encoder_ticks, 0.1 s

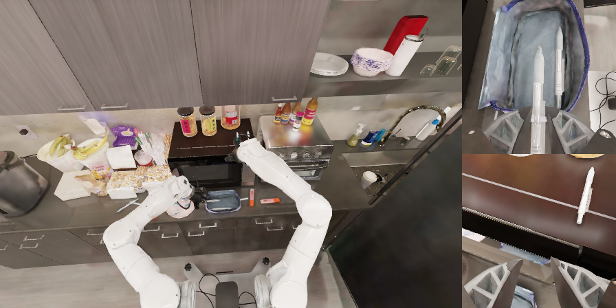R joints 41 -61 -24 -75 147 53 -31, 603 -74 345, 61 23 -76, 36 -93 1, 28. L joints -3 -42 8 -86 -41 29 -56, 493 96 77, 12 -49 -86, -99 -6 -11, 13. Camera -96 -18 1129, 67 -4 -74, -6 -100 -1
2515,1353,1771,1194,3717,2649,1693,28,2019,1566,2145,1064,1580,2377,1413,13

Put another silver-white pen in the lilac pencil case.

2484,1239,1740,1375,3793,2607,1603,28,2061,1494,2082,1063,1598,2429,1422,0
